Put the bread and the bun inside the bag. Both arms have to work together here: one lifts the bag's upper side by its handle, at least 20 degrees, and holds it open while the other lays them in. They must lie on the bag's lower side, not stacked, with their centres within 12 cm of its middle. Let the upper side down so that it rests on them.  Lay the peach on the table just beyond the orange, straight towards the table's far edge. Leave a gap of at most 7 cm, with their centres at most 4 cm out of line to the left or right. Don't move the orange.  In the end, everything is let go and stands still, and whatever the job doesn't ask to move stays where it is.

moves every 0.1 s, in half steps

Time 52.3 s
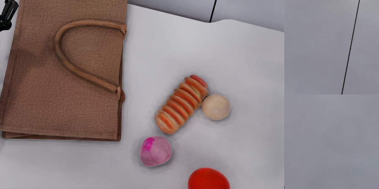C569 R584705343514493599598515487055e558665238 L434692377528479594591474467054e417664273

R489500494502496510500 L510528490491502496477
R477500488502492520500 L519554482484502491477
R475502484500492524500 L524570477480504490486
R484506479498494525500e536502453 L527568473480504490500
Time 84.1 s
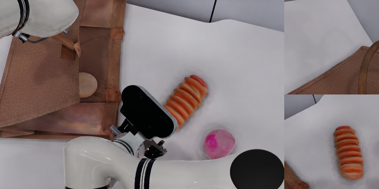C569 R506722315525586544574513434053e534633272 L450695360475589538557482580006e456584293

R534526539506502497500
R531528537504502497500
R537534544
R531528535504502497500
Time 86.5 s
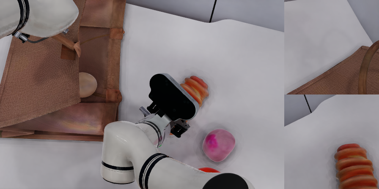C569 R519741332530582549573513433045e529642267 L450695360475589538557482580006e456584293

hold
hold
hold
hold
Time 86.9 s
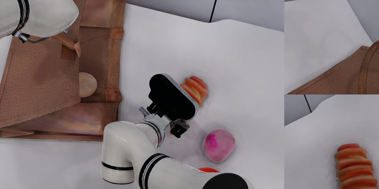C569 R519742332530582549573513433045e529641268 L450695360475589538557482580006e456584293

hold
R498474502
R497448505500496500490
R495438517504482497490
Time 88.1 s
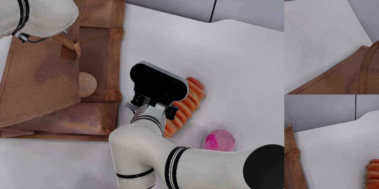C569 R509727336512579560593512466000e539630274 L450695360475589538557482580006e456584293

R497496507
R505496505
R505498503
R505498503
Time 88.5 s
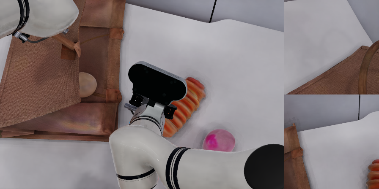C569 R508727336511579560594512467000e540630274 L450695360475589538557482580006e456584293

R505498505
R503498504
hold
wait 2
R495494472494514503540
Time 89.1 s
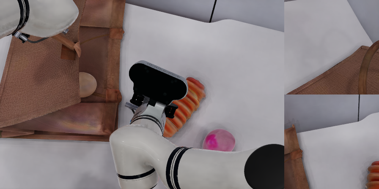C569 R509727336513579560593512464004e539630274 L450695360475589538557482580006e456584293

R489486443491528506540
R483488450493518505540
R485490454493516505525
R487486452493522505512
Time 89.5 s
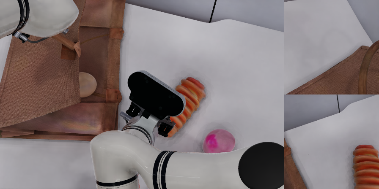C569 R508724327518582554586514450049e537629274 L450695360475589538557482580006e456584293

R485488454492518503500
R489494472496510503500
R492494477496508503500
R491494475496510503500
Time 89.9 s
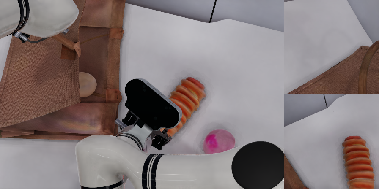C569 R506723320521585549580514441053e535629274 L450695360475589538557482580006e456584293

R489494476496510503500
R490496479496506503500
R493496483498506502500
R493496483498506502500e489486504
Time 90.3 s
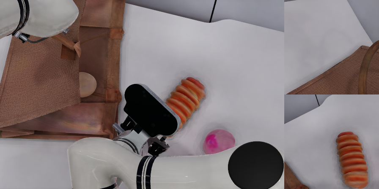C569 R505722315523586545575514435053e534628274 L450695360475589538557482580006e456584293

R491496483496504503500e489484504
R492492487498504502500
R494494491498506502500
R495498495
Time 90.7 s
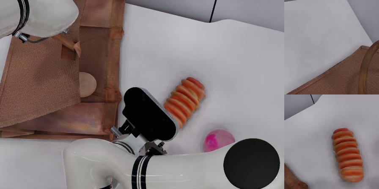C569 R504721313524587543572514432053e533626274 L450695360475589538557482580006e456584293

hold
R498500498
R495500497
R495500497
hold
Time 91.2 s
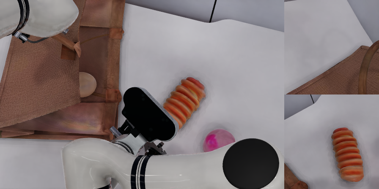C569 R504721313524587543572514432053e532627274 L450695360475589538557482580006e456584293

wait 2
R516514521504498497500
R534528542505498495500
R536528538503500495500
R531530537503498495500
